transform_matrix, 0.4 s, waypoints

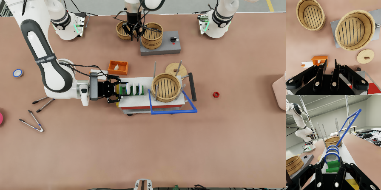R 529 -67 215, -9 97 -23, 98 4 -21, 60. L 193 -35 183, 20 -2 -98, 16 99 1, 32. Camera 829 27 933, -35 -2 -94, 0 100 -2
right matrix: 0.191 0.977 -0.094 0.529 0.246 0.045 0.968 -0.067 0.950 -0.208 -0.232 0.215; gripper: 0.060
left matrix: -0.966 0.161 0.203 0.193 0.160 0.987 -0.024 -0.035 -0.204 0.009 -0.979 0.183; gripper: 0.032

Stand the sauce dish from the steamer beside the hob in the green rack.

right matrix: 0.190 0.977 -0.096 0.530 0.249 0.046 0.968 -0.065 0.950 -0.208 -0.234 0.214; gripper: 0.020
left matrix: -0.982 0.083 0.169 0.154 0.080 0.996 -0.026 0.039 -0.170 -0.012 -0.985 0.205
